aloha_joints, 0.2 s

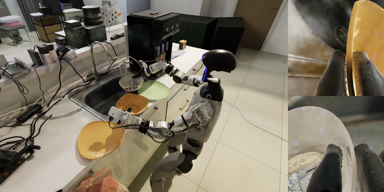R joints -71 -32 -1 50 54 59 -10, 496 -175 113, 84 20 -50, -4 -90 -43, 8. L joints -47 26 16 36 -49 68 -20, 426 128 50, 66 -63 -40, -18 -66 73, 7. Camera 20 682 683, 34 -72 -61, -91 -42 0
[-0.815, 0.451, 0.282, 0.629, -0.850, 1.194, -0.347, 0.10, -1.241, -0.553, -0.010, 0.877, 0.934, 1.026, -0.178, 0.10]

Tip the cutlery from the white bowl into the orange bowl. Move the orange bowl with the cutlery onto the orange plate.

[-0.815, 0.451, 0.282, 0.629, -0.850, 1.194, -0.347, 0.00, -1.267, -0.559, -0.029, 0.861, 0.942, 0.997, -0.173, 0.00]
